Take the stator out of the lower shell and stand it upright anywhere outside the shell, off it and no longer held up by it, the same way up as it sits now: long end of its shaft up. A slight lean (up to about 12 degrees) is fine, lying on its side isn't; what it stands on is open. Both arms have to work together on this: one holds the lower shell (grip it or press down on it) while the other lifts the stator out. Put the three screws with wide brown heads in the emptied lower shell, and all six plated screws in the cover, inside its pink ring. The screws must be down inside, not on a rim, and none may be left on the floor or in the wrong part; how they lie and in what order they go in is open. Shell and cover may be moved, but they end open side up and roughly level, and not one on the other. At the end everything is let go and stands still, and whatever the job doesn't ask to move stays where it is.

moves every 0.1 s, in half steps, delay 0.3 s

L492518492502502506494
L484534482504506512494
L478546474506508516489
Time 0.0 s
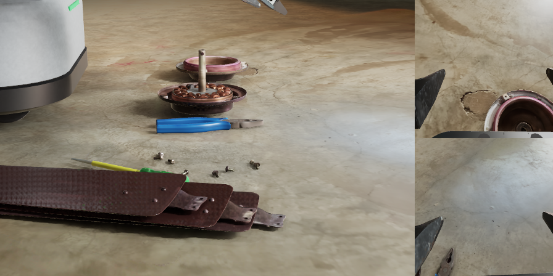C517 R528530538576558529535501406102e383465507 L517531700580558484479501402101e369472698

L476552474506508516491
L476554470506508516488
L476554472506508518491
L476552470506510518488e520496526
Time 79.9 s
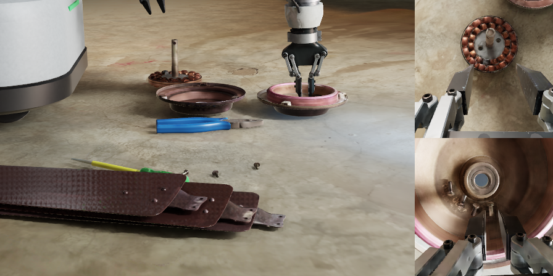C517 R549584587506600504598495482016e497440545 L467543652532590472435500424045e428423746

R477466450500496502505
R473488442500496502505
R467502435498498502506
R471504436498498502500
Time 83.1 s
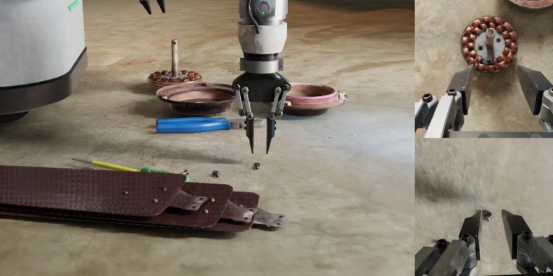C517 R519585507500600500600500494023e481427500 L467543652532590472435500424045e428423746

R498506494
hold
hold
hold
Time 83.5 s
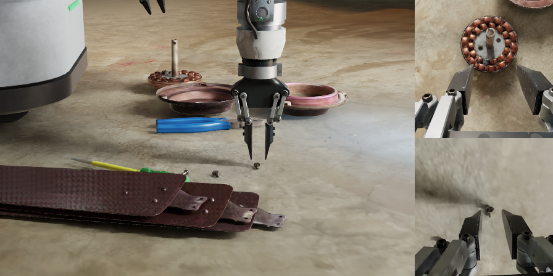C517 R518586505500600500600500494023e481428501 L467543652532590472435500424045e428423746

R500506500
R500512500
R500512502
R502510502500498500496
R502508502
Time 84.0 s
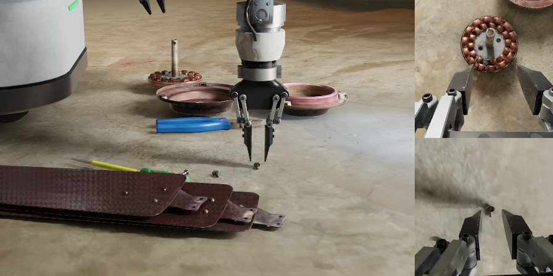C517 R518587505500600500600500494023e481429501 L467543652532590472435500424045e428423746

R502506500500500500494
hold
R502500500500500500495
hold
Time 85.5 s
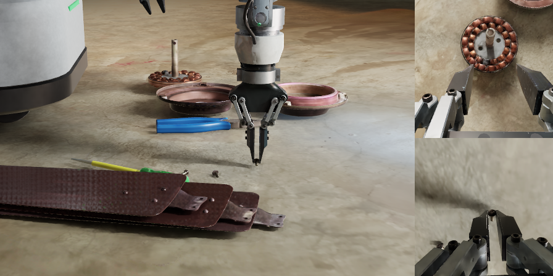C517 R518587506500600499600500493009e481429501 L467543652532590472435500424045e428423746

R481464572502506500492
R483474572502506500492e490494490
R483480572502506500492e492502492
R483490572502508500492
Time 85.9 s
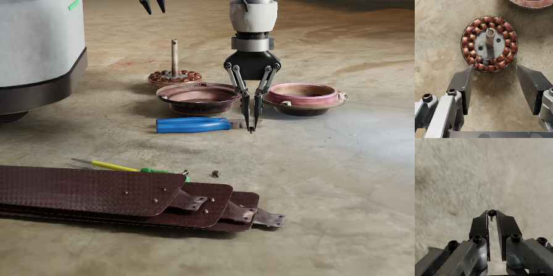C517 R516577517500600499599500487009e480420497 L467543652532590472435500424045e428423746

R481496574500508500492
R481500574500506500492
R481500576502506502492
R481502572502506502492
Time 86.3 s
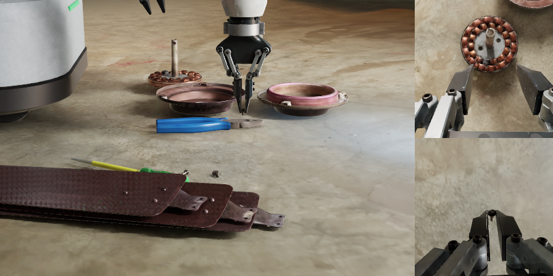C517 R513573531501600499598499482009e480420497 L467543652532590472435500424045e428423746

R483500572500506500492
R481500570500506500492
R481500572502506500492e527508536
R483502572500506500492e533504543
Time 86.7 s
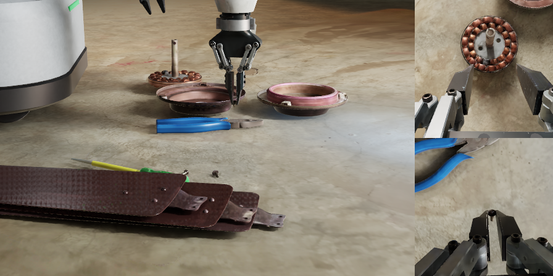C517 R510573545500600499597500477009e482423501 L467543652532590472435500424045e428423746

R485500568498504500492
R483500568500506500492
R481502570502506500492
R481502570500506500492e525510546
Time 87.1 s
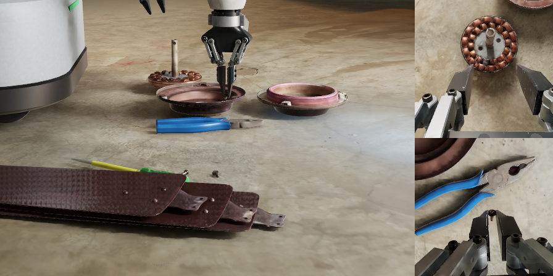C517 R507573560500600500596499472009e487426507 L467543652532590472435500424045e428423746

R483500570500506500492e531504554
R487500568500504500492
R487502562500506500492
R491502540e521498540
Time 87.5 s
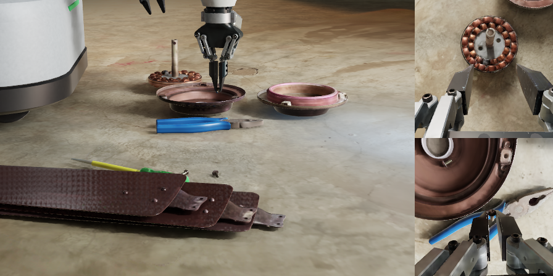C517 R503573574500600500594500466009e490430515 L467543652532590472435500424045e428423746

R496516524e521498544
R502528516
R498530518498502498492
R498522510
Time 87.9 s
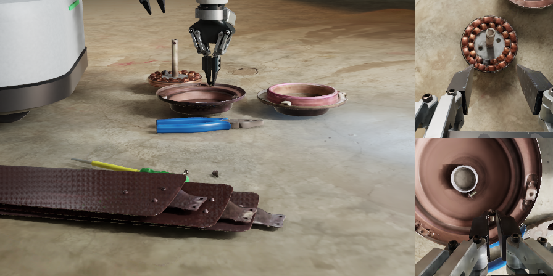C517 R500574586500600501593501464009e495432524 L467543652532590472435500424045e428423746

R500520504e517488540
R504520500e523480548
R508518492
R506516490
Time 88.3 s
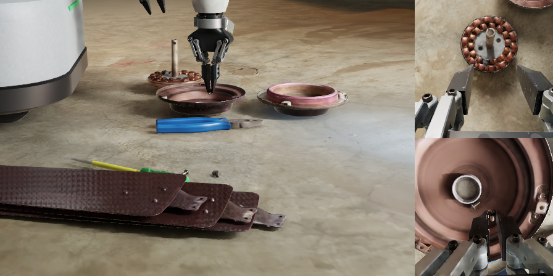C517 R499579590500600500593500463009e496434530 L467543652532590472435500424045e428423746

R502516496e510494526
R498518496e510494532
R504516492
R506510492
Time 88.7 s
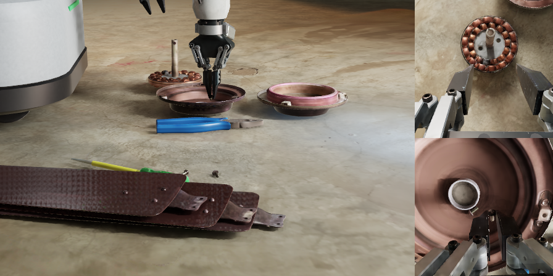C517 R500582590500600500593500463009e499432536 L467543652532590472435500424045e428423746

R502504496
Re504494508
Re504494508
R502500498
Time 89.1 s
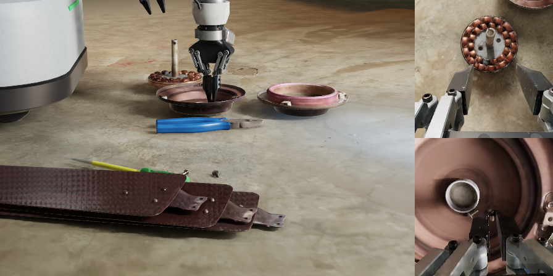C517 R500584589501600500593499463009e500432540 L467543652532590472435500424045e428423746

hold
hold
R502500498500500500514
R502498498500500500509
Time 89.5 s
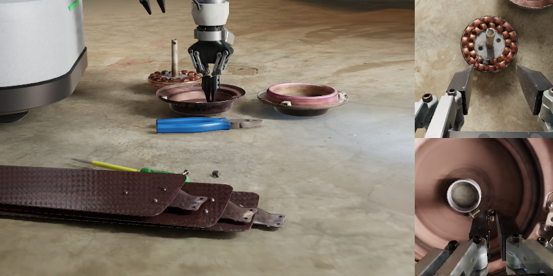C517 R500584589501600500593499463009e500431541 L467543652532590472435500424045e428423746

R502474498500502500506
R500450500500504500500
R498440482500506500500e510442478
R492442468502506502500e508436472
R491468442500506500500
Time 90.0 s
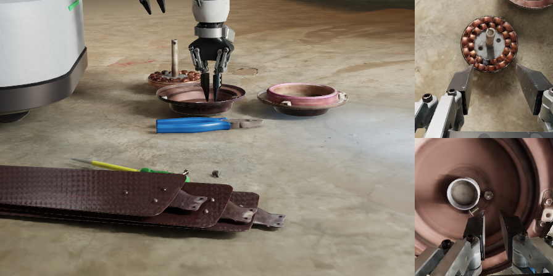C517 R500581589501600499592499462017e501429539 L467543652532590472435500424045e428423746

R489490432500506500500
R483502428498506502506
R487502430500506502506e492482470
R489504434500506500505e492482472
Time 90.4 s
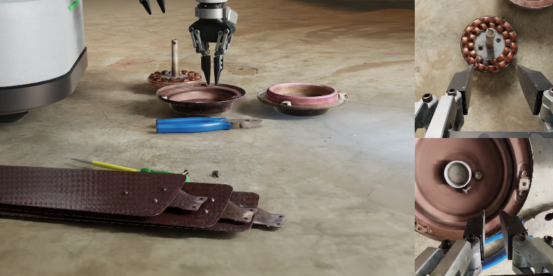C517 R500572581501600500591499457017e501419533 L467543652532590472435500424045e428423746

R491504428498506500500
R489506430500506500500
R491506430500506500500
R489508430500506502500
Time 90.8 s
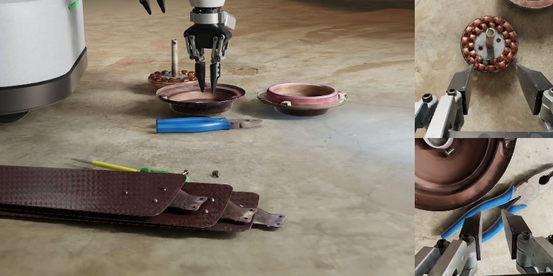C517 R498573567501600500589499454023e499416525 L467543652532590472435500424045e428423746

R491508432500506502500
R493508428500508500500
R493508428500508500500e471500452
R491510428498506500500e469502452
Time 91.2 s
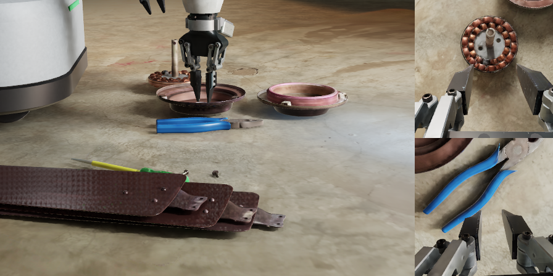C517 R496575553500600500587500450023e496415517 L467543652532590472435500424045e428423746

R491510430498506500500
R489510432500506500500
R491510428500508500500
R489510428500508500500
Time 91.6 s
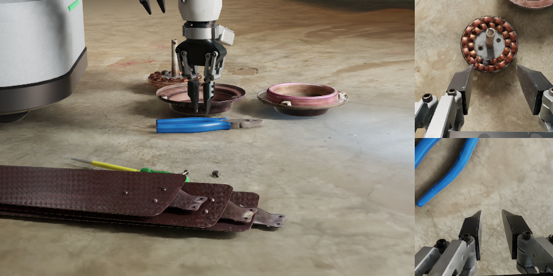C517 R495576539500600500584499446023e491415509 L467543652532590472435500424045e428423746

R491510428500506500500
R489510428498506502500e467504463
R491510426498506500500e465506461
R493510430500508500500
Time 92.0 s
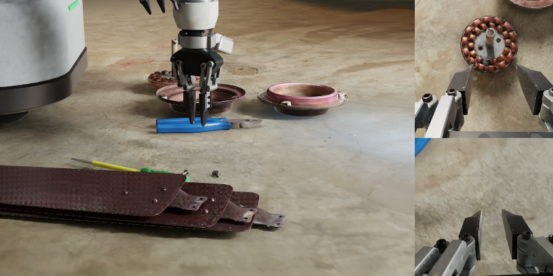C517 R493578525501600500582500442023e486414502 L467543652532590472435500424045e428423746

R493510434500506500500
R495506456
R493510462500504500500
R495514466
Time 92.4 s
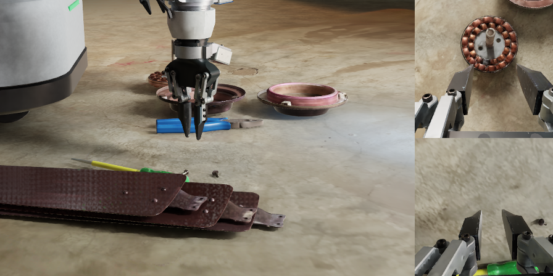C517 R492580511500600500579500439023e480415496 L467543652532590472435500424045e428423746

R495514458498504500500
R496510470
R496512480e488512492
R496512484500502502500e488514492
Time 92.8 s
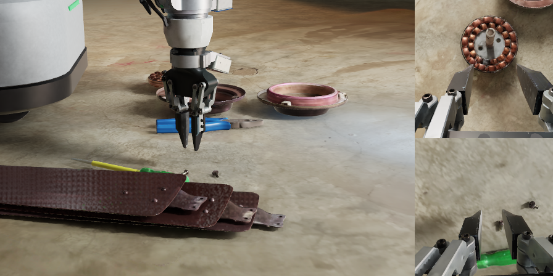C517 R491582504501600500578500437023e478417495 L467543652532590472435500424045e428423746

R496512484
R498510486500502500500
R498510488
R498510490
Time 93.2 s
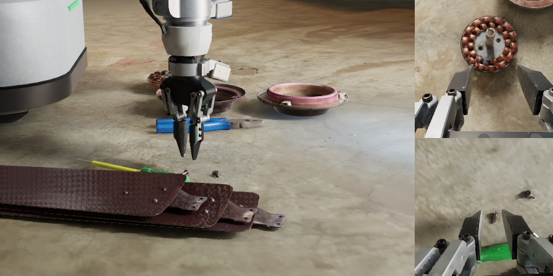C517 R491584499500600500577500436023e476419493 L467543652532590472435500424045e428423746

R498510490500502500500
R498506496
hold
R500502504
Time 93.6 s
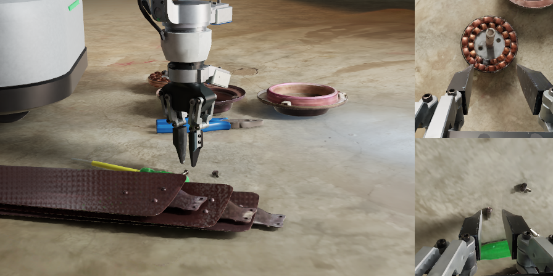C517 R490586497500600500576500435023e476420493 L467543652532590472435500424045e428423746

R500502504
hold
hold
hold
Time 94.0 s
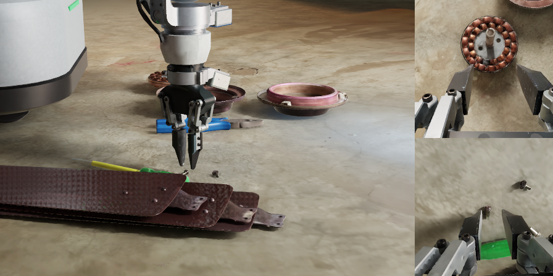C517 R490586496500600500576500435023e476421494 L467543652532590472435500424045e428423746

R500506502
R498512504
R498510502
R498510500500500500496
R500510500
R500506500500500500494
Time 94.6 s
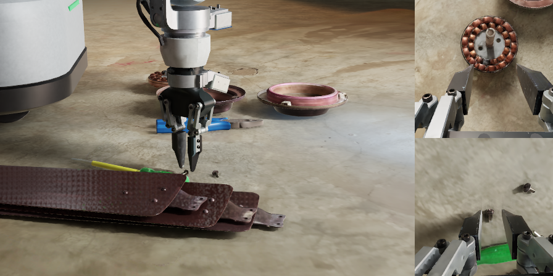C517 R490588497500600500576500435023e476422494 L467543652532590472435500424045e428423746

R500502498500500500495
R500502498500500500495
hold
R500500500500500500484
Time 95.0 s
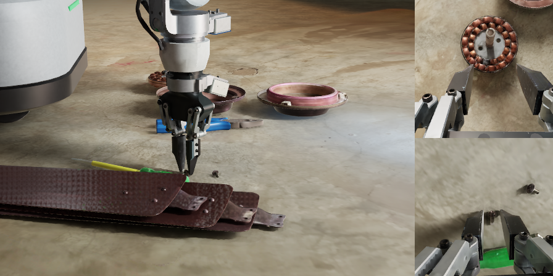C517 R490589497500600500576500435018e476424495 L467543652532590472435500424045e428423746

R502500500500500500485
R500500500500500500493
R500500500500500500494
R500500500500500500494
